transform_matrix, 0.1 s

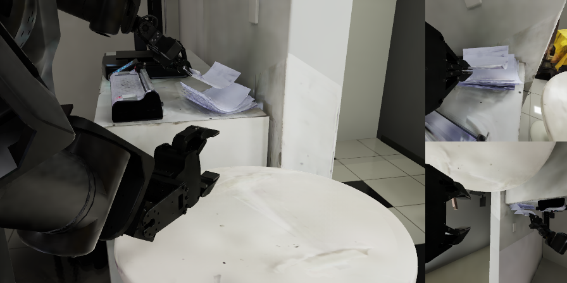R 306 -150 212, 70 72 0, 0 -1 100, 70. L 384 492 227, 67 28 -69, -68 -12 -72, 3. Camera 164 -751 462, 22 91 -35, 97 -23 0
right matrix: -0.717 0.000 0.697 0.306 0.697 -0.006 0.717 -0.150 0.004 1.000 0.005 0.212; gripper: 0.070
left matrix: 0.278 -0.685 0.674 0.384 -0.954 -0.115 0.276 0.492 -0.111 -0.720 -0.686 0.227; gripper: 0.003

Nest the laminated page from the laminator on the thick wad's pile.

right gripper: 0.071
left matrix: 0.287 -0.684 0.671 0.396 -0.951 -0.121 0.283 0.489 -0.113 -0.720 -0.685 0.219; gripper: 0.000
